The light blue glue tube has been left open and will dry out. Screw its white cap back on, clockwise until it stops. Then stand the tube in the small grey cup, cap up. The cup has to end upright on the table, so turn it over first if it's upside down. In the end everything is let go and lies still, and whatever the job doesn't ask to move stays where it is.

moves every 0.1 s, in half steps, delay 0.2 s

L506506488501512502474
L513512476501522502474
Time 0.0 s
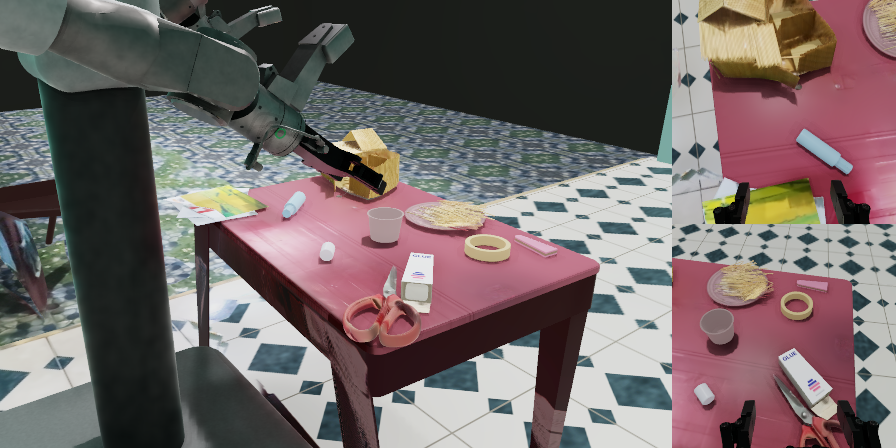C521 R507560449559559555569500427070e416486361 L463562556551583522543498410070e351507530

L525524455504544503484
L533534435504564505500e523446618
L534542428508572507500e546446620
L537542429510574506500
L540542426508576507500
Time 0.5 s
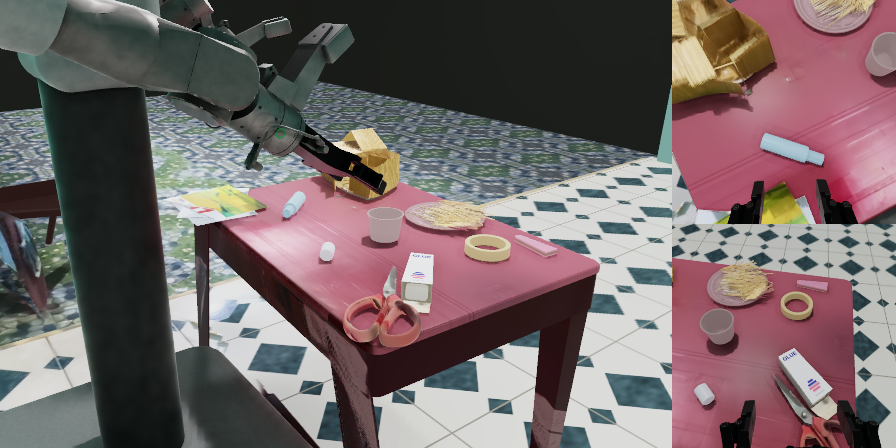C521 R507560449559559555569500427070e416486361 L470568542554584500500501400045e356501546

L541540429508576507500
L541540429507574505500
L545538427507574505500
L545540427505574506500
L546538429506574504500
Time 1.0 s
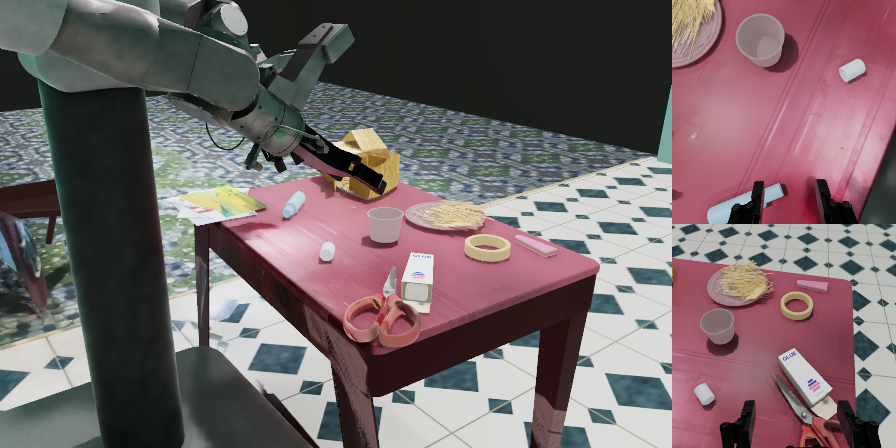C521 R507560449559559555569500427070e416486361 L479579521538588471435503424045e379496560

L544540430507574505500
L543540428507574505500
L545538432507572505500
L541538434507568505500
L533528453506548504500
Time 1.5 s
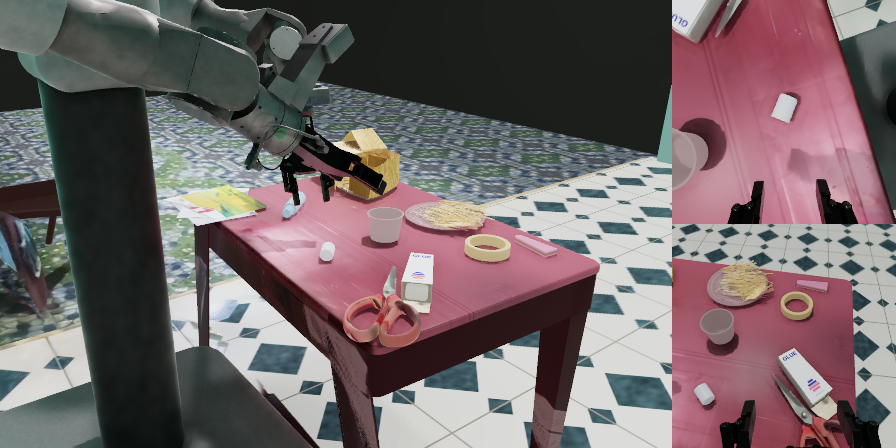C521 R507560449559559555569500427070e416486361 L489589501508590457401501483045e410496556

L524520471505532502500
L511512490503514501500
L504504498
L498502505
hold
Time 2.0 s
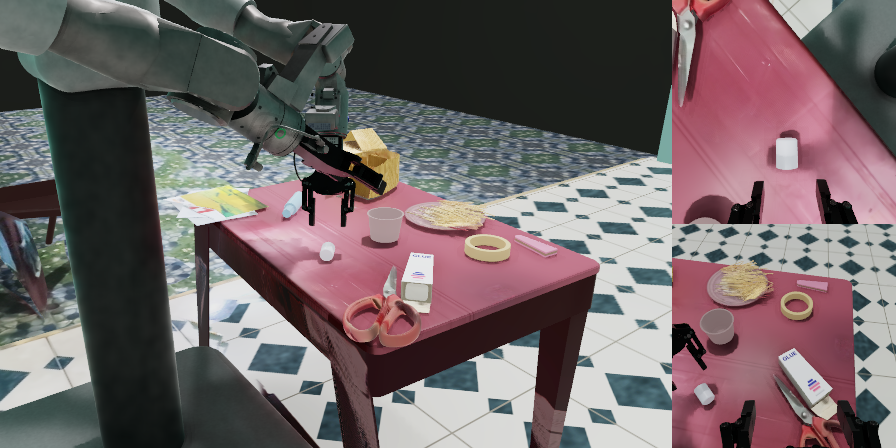C521 R507560449559559555569500427070e416486361 L494593493496591459400500509045e427495545

hold
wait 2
L500510496
L500520491
L499538479500502500500
L498550472
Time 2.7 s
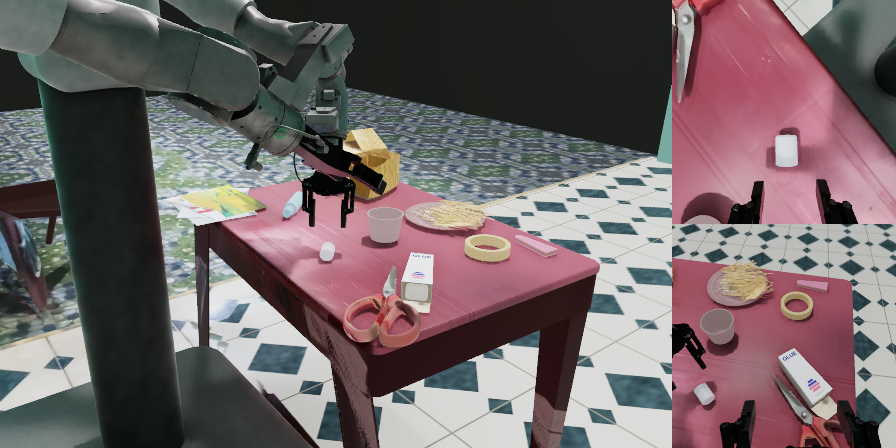C521 R507560449559559555569500427070e416486361 L495595493496591459400500509045e428496543

L497544475
L498532481501502502500
L497516490
L499506494
hold
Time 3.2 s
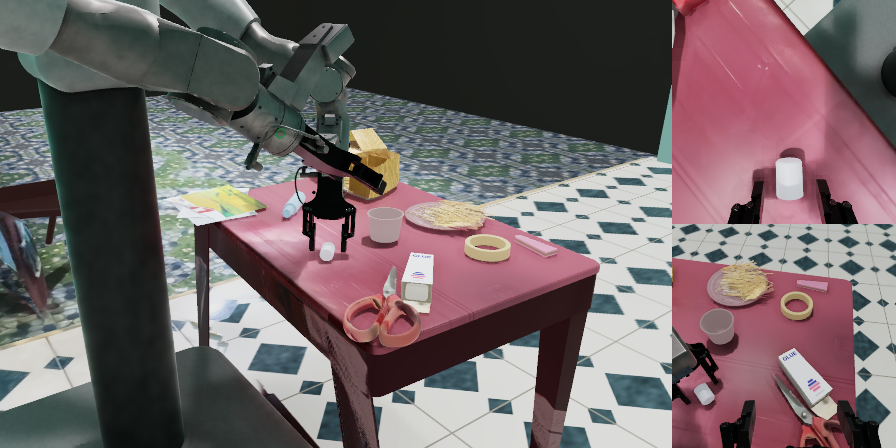C521 R507560449559559555569500427070e416486361 L494603489495591460401499511045e431498537

hold
L500500496
L498500496
hold
hold
hold
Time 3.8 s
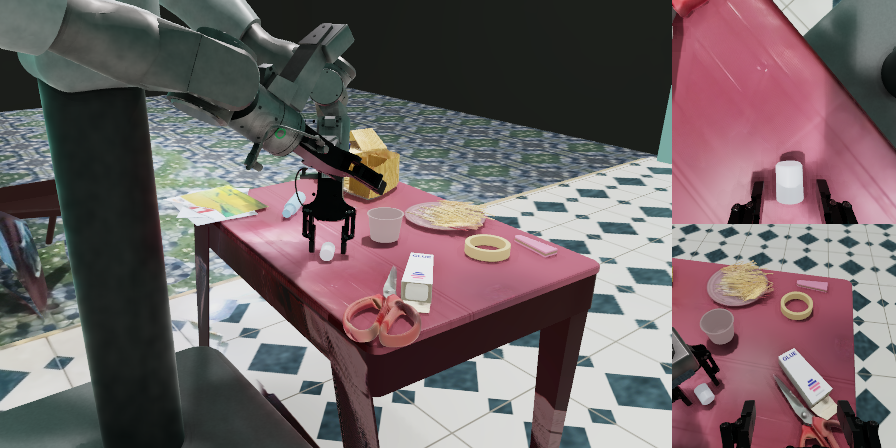C521 R507560449559559555569500427070e416486361 L494604488495591460401500511045e431499536

hold
L500500500500500500460
L500500500500500500460
L500500500499500498469
L500500500500500500479
L500500500500500500479
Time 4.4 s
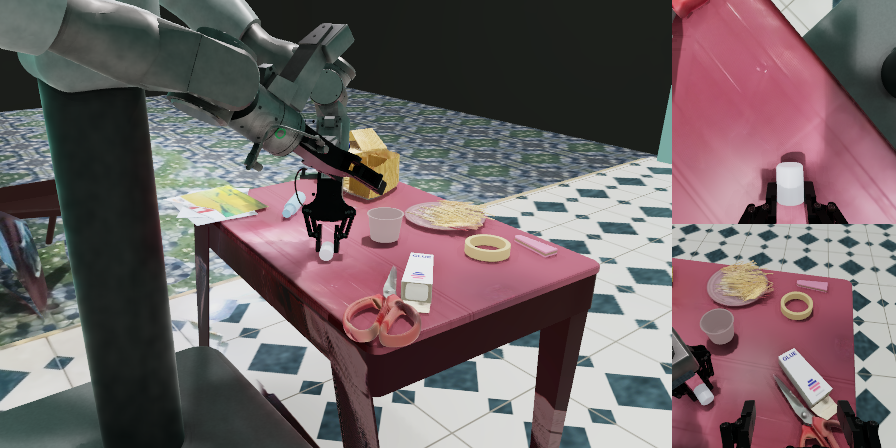C521 R507560449559559555569500427070e416486361 L494604488496591460401500511022e431499536

L502500499500500500479
R495500513504498503473 L501488502
R492502526508494503473 L501476502
R487504555517488507483 L504452513494498487490
R480506578523484511500 L505434524490498474490
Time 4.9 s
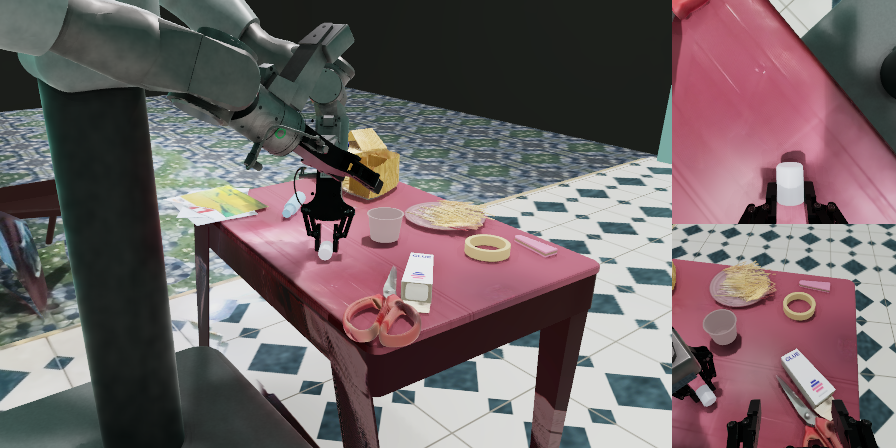C521 R506560451557558558570502428047e418488362 L494602489495592460401499511022e427498541

R479504594528480511500 L500428547486496456490
R478506597528478511500 L501428553479496443490
R479506599528478511500 L489432561479494441490
R479504599528480513500 L487434562478492440490
R479504599528480513500 L487434562477494438490
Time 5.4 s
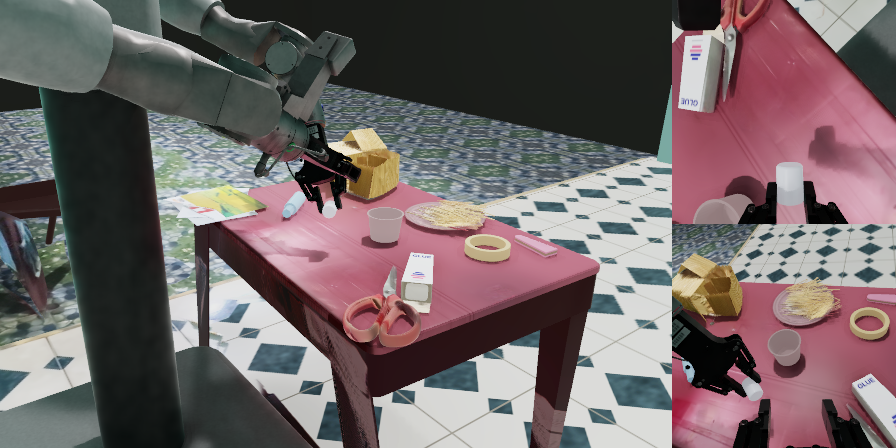C521 R499562474538548579579527445044e425497367 L496584500534579448409542504022e407495558

R479504601529480510500 L487438562478494440490
R480506596528480511500 L488450554481494451490
R481506591526482512500 L490464549484494461490
R490502567519488507500 L495478531491496476490
R493500546511492504500 L495496518496496491490
